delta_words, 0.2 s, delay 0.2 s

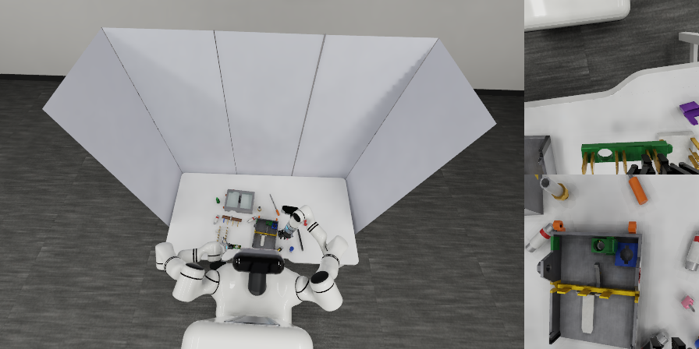R 142 1395 374, -19 98 -8, 98 18 -6, 18. L -185 1415 334, 6 94 34, -99 1 14, 11. Camera 1504, 1 87 50, 100 -1 0

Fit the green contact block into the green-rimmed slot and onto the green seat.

R right 0 tipaway 0 open 1 L right 70 up 15 away 57 tipnear 1 tipright 6 close 11
